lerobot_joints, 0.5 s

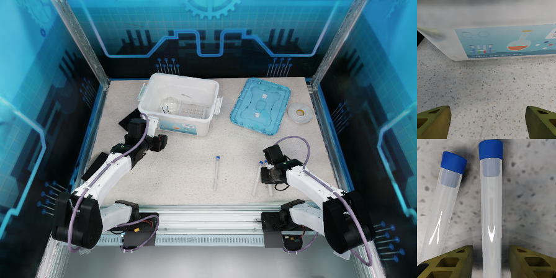R joints 19 64 24 -35 5 19, 183 -256 15, 26 0 -97, 0 -100 1, 26. L joints -14 67 38 -17 0 0, 320 227 132, 68 -16 -71, -23 -97 0, 58. Camera -165 2 959, 50 0 -87, 0 -100 0
{"right_j1.pos": 19.3, "right_j2.pos": 64.5, "right_j3.pos": 23.9, "right_j4.pos": -35.4, "right_j5.pos": 5.2, "right_j6.pos": 18.9, "right_grip.pos": 28, "left_j1.pos": -13.5, "left_j2.pos": 66.6, "left_j3.pos": 38.5, "left_j4.pos": -17.1, "left_j5.pos": 0.3, "left_j6.pos": -0.1, "left_grip.pos": 62}

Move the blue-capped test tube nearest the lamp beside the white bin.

{"right_j1.pos": 23.0, "right_j2.pos": 59.1, "right_j3.pos": 33.8, "right_j4.pos": -54.0, "right_j5.pos": 9.1, "right_j6.pos": 28.7, "right_grip.pos": 28, "left_j1.pos": -13.5, "left_j2.pos": 66.6, "left_j3.pos": 38.5, "left_j4.pos": -17.1, "left_j5.pos": 0.3, "left_j6.pos": -0.1, "left_grip.pos": 62}
